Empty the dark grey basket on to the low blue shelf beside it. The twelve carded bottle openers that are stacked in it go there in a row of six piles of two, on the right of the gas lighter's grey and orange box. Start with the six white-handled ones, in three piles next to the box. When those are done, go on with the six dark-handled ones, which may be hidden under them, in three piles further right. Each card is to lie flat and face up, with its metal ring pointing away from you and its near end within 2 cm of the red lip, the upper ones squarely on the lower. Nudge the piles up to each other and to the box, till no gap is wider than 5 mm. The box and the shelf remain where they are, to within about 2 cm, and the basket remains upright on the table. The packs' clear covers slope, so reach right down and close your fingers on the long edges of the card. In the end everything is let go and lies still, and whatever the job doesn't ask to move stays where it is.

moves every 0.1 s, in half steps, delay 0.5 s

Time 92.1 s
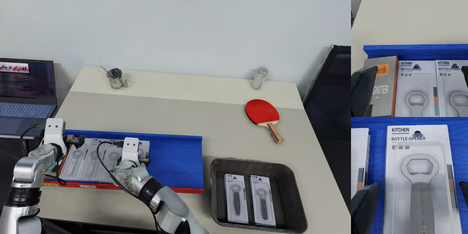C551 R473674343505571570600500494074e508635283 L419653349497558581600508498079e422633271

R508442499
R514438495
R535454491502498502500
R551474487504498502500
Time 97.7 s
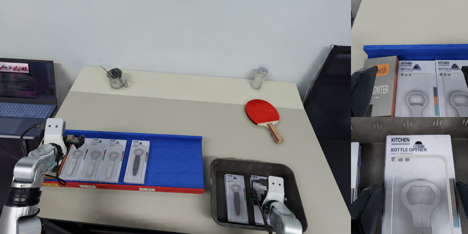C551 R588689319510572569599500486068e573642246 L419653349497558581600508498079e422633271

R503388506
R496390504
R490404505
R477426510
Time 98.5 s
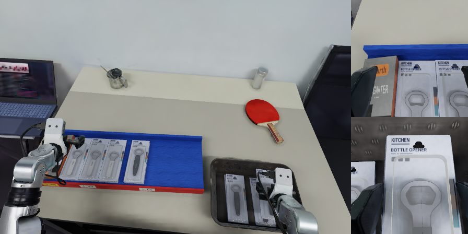C551 R588673319510573568599499486068e576633245 L419653349497558581600508498079e422633271

R369492543512496499500
R351498542508494499500e453566575
R353498542506496497500e438560584
R355502538502496496500
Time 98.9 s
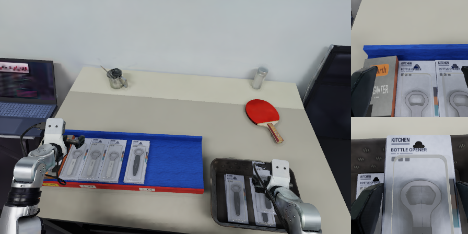C551 R580664322510571570599500487068e576632248 L419653349497558581600508498079e422633271

R357506534498496496500
R355510534494498497500
R357514534492498497500
R359516534489500495500
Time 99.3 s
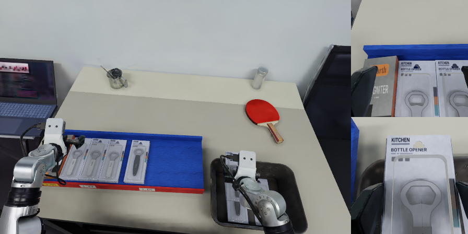C551 R556663330506566575600502490068e569642259 L419653349497558581600508498079e422633271

R363516533491502495500
R382514529491502495500
R400512528493502495500
R432508523496502496500
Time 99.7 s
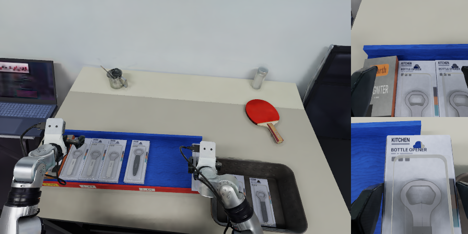C551 R527663337502567575600502495068e554648274 L419653349497558581600508498079e422633271

R447506517
R477502510
R486496505
R492492503
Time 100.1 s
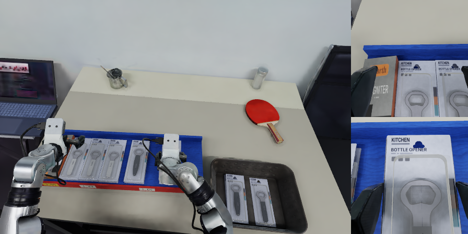C551 R502666343502571571600501496068e535646284 L419653349497558581600508498079e422633271

R492492503
R492490503
R492490501
R492492501
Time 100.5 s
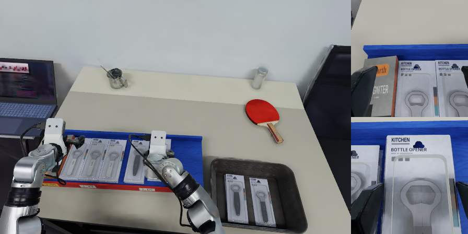C551 R495668345503573569600500495068e528642286 L419653349497558581600508498079e422633271

R494494501
R496496500
hold
hold
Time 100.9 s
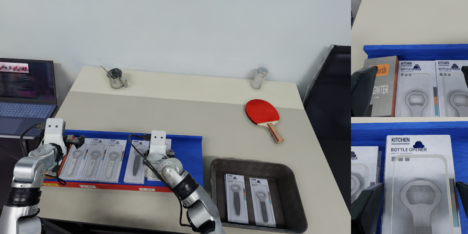C551 R495667345504572569600500495068e527642286 L419653349497558581600508498079e422633271

R500522502
R502544504
R504556504
R504554502
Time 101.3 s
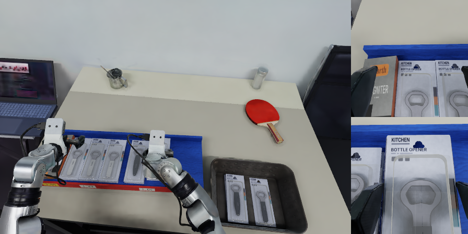C551 R494667345503572570600500496068e527642286 L419653349497558581600508498079e422633271

R502532500
R504516500
R502506500498502500514
R502506500498502500506
R504506500
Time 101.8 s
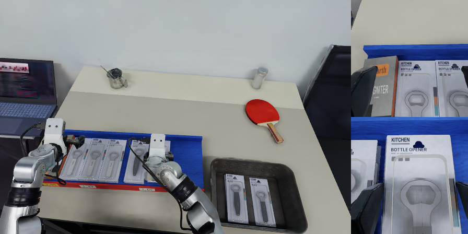C551 R494674346503571570600500496068e527644285 L419653349497558581600508498079e422633271

R502504500
hold
hold
hold
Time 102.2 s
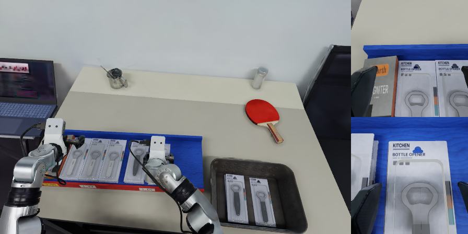C551 R494676346504571570600499495076e527645284 L419653349497558581600508498079e422633271

R500482500
R500462500
R502440498
R506430495
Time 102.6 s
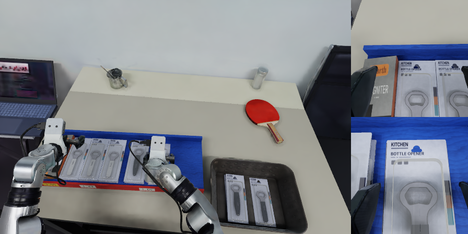C551 R494676346504572570600499495074e527645285 L419653349497558581600508498079e422633271

R527444491502500500500
R545460488504500500500
R574478481508500501500
R594488475510500501500
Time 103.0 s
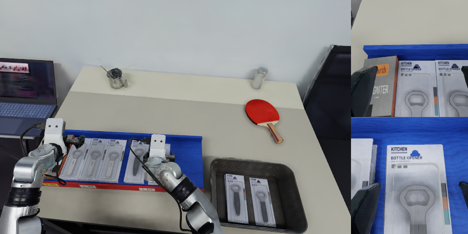C551 R495672346504571570600499495074e527644285 L419653349497558581600508498079e422633271

R618488471514500501504
R627482468518498502500
R637484461516498502505e599522426
R632484455514498503500e590512417
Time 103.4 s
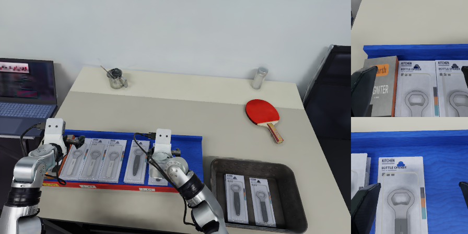C551 R501664345506570571600498493074e533643285 L419653349497558581600508498079e422633271

R629488445504500504500
R631490437498502502500
R606494436490502505500
R591496439490502505500
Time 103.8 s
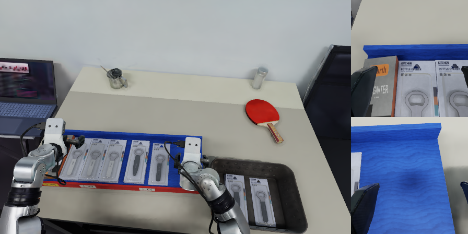C551 R526665339510566574599497489078e550648276 L419653349497558581600508498079e422633271

R568508451491500507500
R558522458492502505500
R540540476e495520466
R533556485
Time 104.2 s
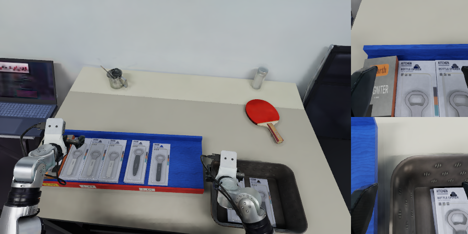C551 R550666329511567574599498487079e565648261 L419653349497558581600508498079e422633271

R522554494
R518544496499502494500
R508524499
R508514497
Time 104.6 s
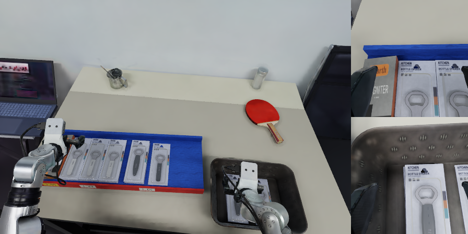C551 R561669320508572569599501487079e570646250 L419653349497558581600508498079e422633271

R508508495
R508506495
R506504495
R505504493
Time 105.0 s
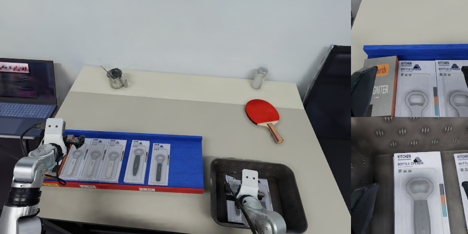C551 R563678319509571570599501486079e568650247 L419653349497558581600508498079e422633271

R506502495
R504500498
R504498500
hold
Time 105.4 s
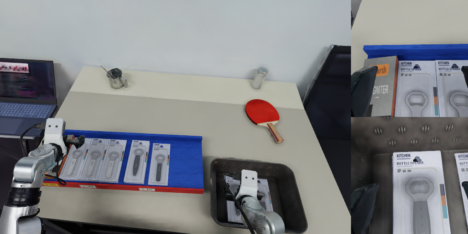C551 R564679319509571569599501487079e568651247 L419653349497558581600508498079e422633271

hold
hold
hold
hold
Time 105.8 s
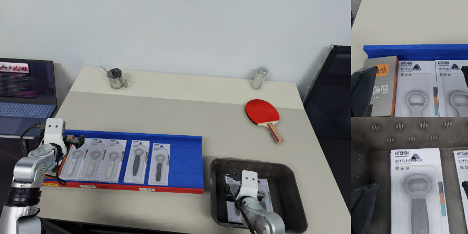C551 R564679319510572569599500486079e568651246 L419653349497558581600508498079e422633271

R499514508500498500500
R498528516500494500500
R498542518
R496550517500494500500
R497544510
R499536506
R496520502
R494510501
R494502501500498500495
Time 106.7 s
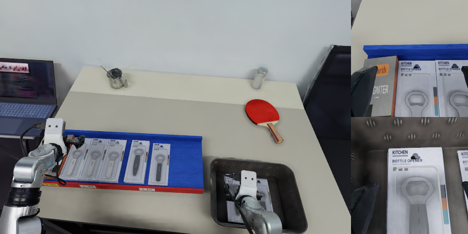C551 R564684321508572569599500488079e567651247 L419653349497558581600508498079e422633271

R494502503500498500495
R494502503500498500491
R494502503500500500491
R496500502502500500491
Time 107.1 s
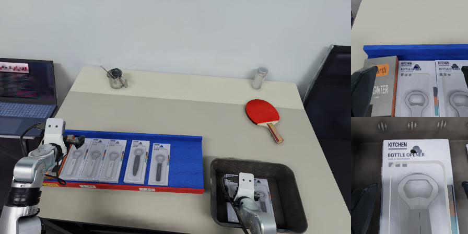C551 R565689321508572569599500489079e567652247 L419653349497558581600508498079e422633271

R496498502502500500491
R498498500502500500491
R498498500500500500495
R498498500500500500495
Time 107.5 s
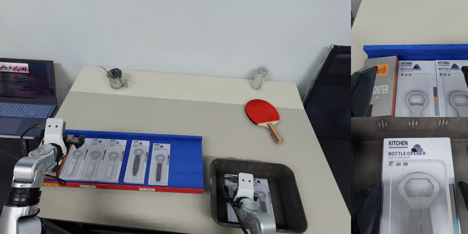C551 R564690321507572569599500489071e566652247 L419653349497558581600508498079e422633271

R500478500500500500495
R500454500500500500506
R498414500
R500386500
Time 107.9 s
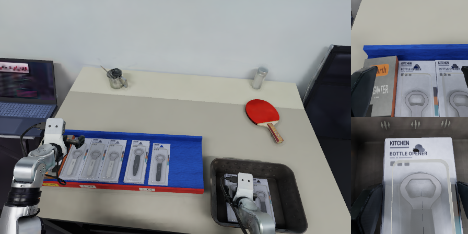C551 R564690321507572569599500489068e566652247 L419653349497558581600508498079e422633271

R494390501
R490408499500496504500
R475442512504496504500
R464462526506496501500
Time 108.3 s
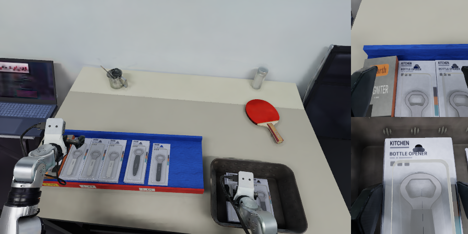C551 R564685322508572569599499489068e567651248 L419653349497558581600508498079e422633271

R438484544508496501500
R417498552508496501500
R390510549502496502500
R378512544
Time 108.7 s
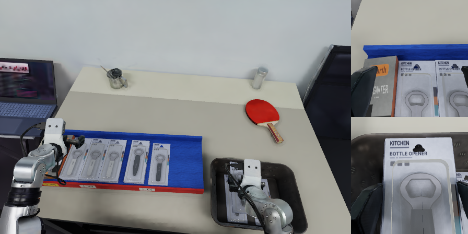C551 R563666323508570570599499490068e569646254 L419653349497558581600508498079e422633271

R359514540492500497500
R349516539490498497500
R347516541490500497500
R353518542489502495500
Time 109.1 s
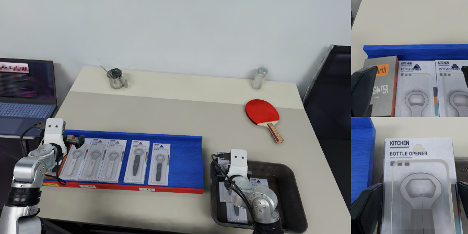C551 R550662331504566575600501494068e564647263 L419653349497558581600508498079e422633271

R371516539491502493500
R389516535493502493500
R422514526495502494500
R446510519
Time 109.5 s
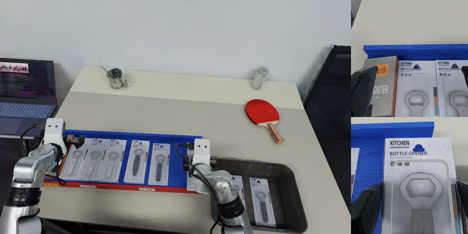C551 R523663339501568574600503496068e548649276 L419653349497558581600508498079e422633271

R475506512
R486500505
R494496503
R492492501
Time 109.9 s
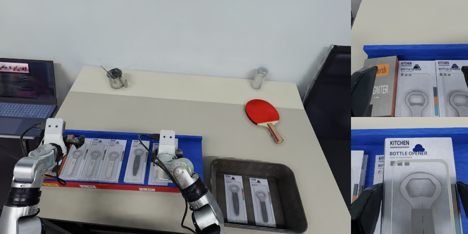C551 R497666346501572570600501497068e530644285 L419653349497558581600508498079e422633271

R492492501
R492492501
R494494501
R496496500
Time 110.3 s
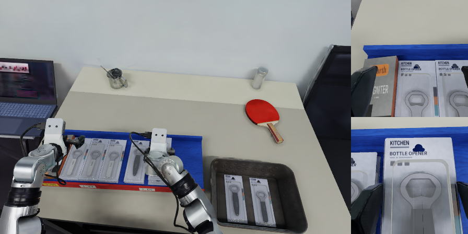C551 R495667347504572569600500494068e525642286 L419653349497558581600508498079e422633271

hold
hold
hold
hold
R500522500
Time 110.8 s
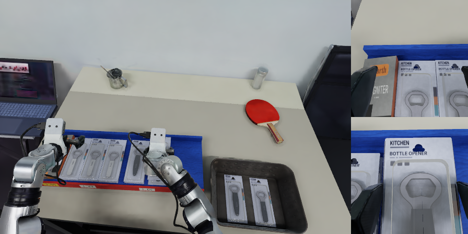C551 R494667347504572570600499495068e525642286 L419653349497558581600508498079e422633271

R502544502
R502552500
R502548500
R502528500
R502514500
R500506500498500500514
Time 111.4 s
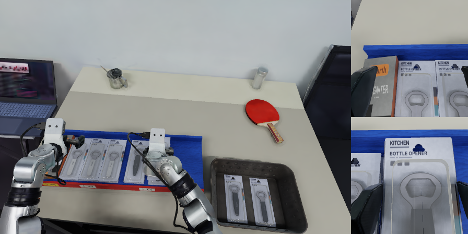C551 R494668347503571570600499496068e525642286 L419653349497558581600508498079e422633271

R500506500498502500506
R502504498
R500500500
hold
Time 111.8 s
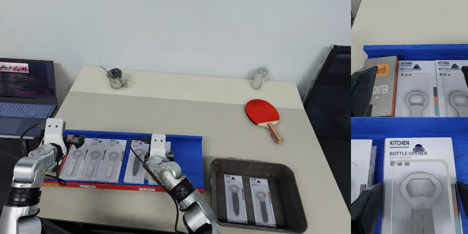C551 R494675347504571570600499496068e525645284 L419653349497558581600508498079e422633271

hold
hold
R500478500
R500456500
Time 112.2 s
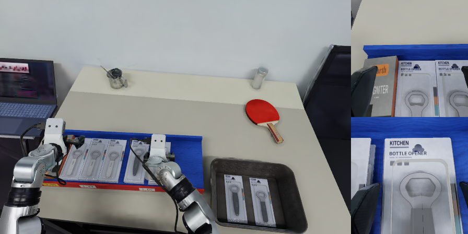C551 R494675347504572570600499495074e525645284 L419653349497558581600508498079e422633271

R506438497
R516434496
R539452490
R555470487502498502500
R590486479504500502500
R618490473506500501500
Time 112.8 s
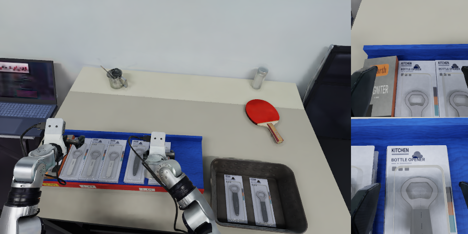C551 R495671348505571570600499495074e525644285 L419653349497558581600508498079e422633271

R640488468506500501500
R643486466508496501500
R647486466508496503505
R647488466508496503505
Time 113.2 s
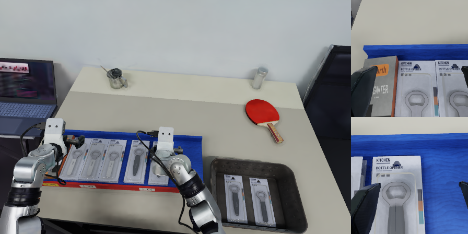C551 R503664346505571570600499494074e531643285 L419653349497558581600508498079e422633271

R649492460502500504505
R650496455498502504500
R652500447490504505500
R651504441484504506500
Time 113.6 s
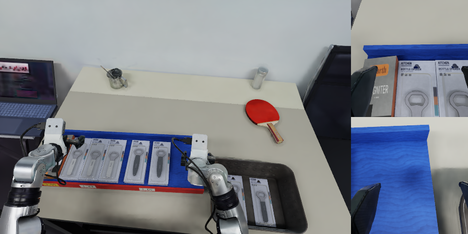C551 R531664341509570571599497490075e549648277 L419653349497558581600508498079e422633271

R633508445482506504500
R616510449482508504500
R587524460486506505500
R573540465486506503500
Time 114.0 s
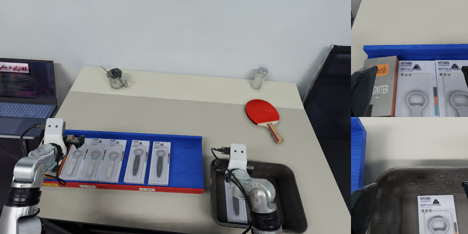C551 R558664333507570571600499491079e566644264 L419653349497558581600508498079e422633271

R546562479492506501500
R533574489496506498500
R522568494
R520554494
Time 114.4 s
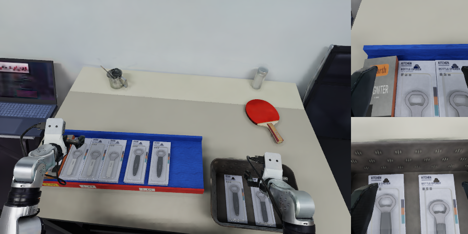C551 R579666324507577563599500489079e574635255 L419653349497558581600508498079e422633271

R518528494
R516510494
R514500495
R513500493
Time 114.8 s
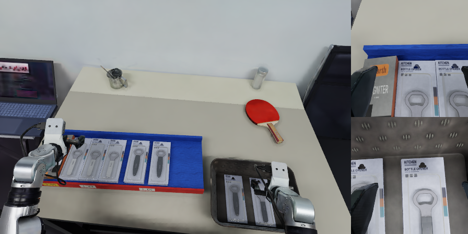C551 R585677320507580559599501487079e574636252 L419653349497558581600508498079e422633271

R514500495
R514500495
R512498495
R506498497
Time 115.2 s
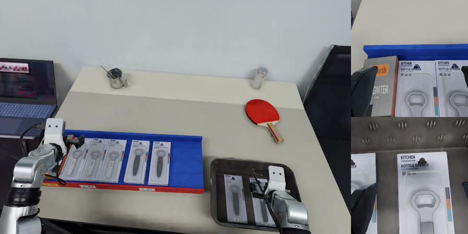C551 R586682320507580560599501487079e574638252 L419653349497558581600508498079e422633271

R504498498
R504496500
hold
hold
hold
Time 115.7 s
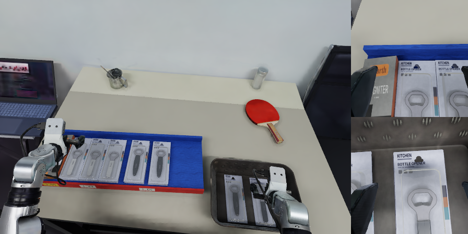C551 R587683320508580559599500486079e574638252 L419653349497558581600508498079e422633271

hold
R499514492498496500500
R501528486496492500500
R502542484496490500500
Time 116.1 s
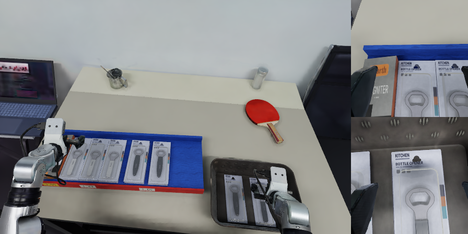C551 R587682320509580559599500486079e574638251 L419653349497558581600508498079e422633271

R503550486496492498500
R501546490
R497540494
R498526496
R498516498
R496508498
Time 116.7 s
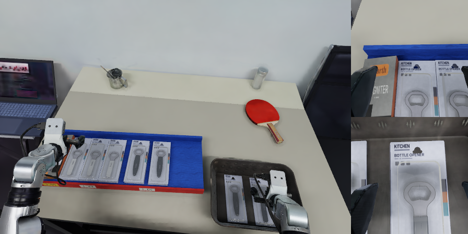C551 R588687318506581558599500489079e574639250 L419653349497558581600508498079e422633271

R496508496
R494506499500498502495
R496506498498498502495
R496504500500498500491
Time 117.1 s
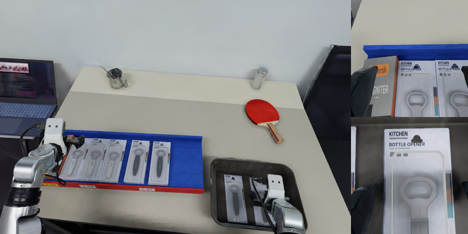C551 R588692317506581558600500490079e573641250 L419653349497558581600508498079e422633271

R500504498498500500491
R500502498500500500491
R498502498500500500491
R498502498500500500491
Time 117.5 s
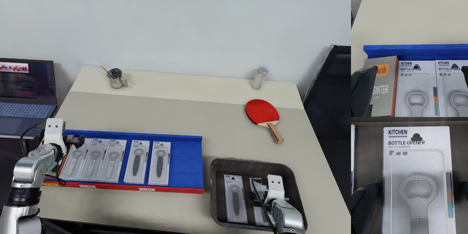C551 R588692317505581558600500491077e573641250 L419653349497558581600508498079e422633271

R498502498498500500495
R500502498498500502495
R500482498498500502495
R500464498500502500506
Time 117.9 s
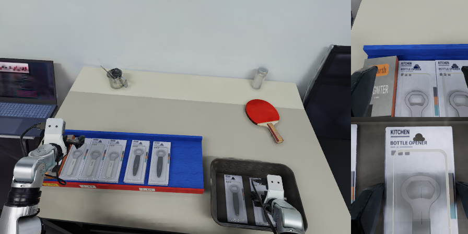C551 R588692317505581558600500491067e573641250 L419653349497558581600508498079e422633271

R500422500
R499388506504500500506
R497382506
R500500500500500500506
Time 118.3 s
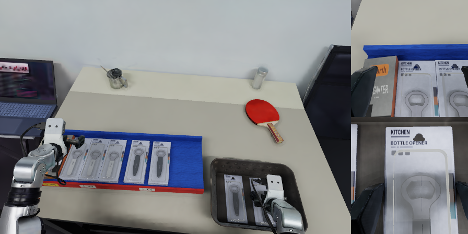C551 R588692317505581558600500491067e573641250 L419653349497558581600508498079e422633271

R500500500500500500506
R508494503
R506472503502500496506
R499486506504500500523
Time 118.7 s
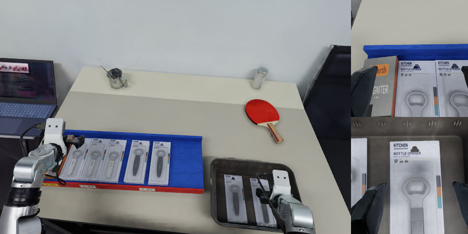C551 R588680316506582557600499491061e575636249 L419653349497558581600508498079e422633271

R501488508504500500525
R503488508504500500514
R503490506
R504494502
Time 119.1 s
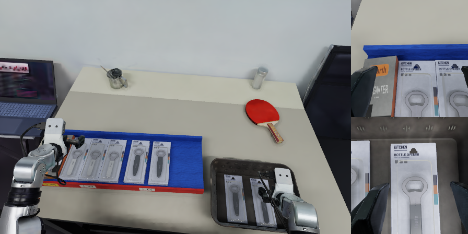C551 R588678315507583556600499490057e575634250 L419653349497558581600508498079e422633271

R504494502
R502496502
hold
hold
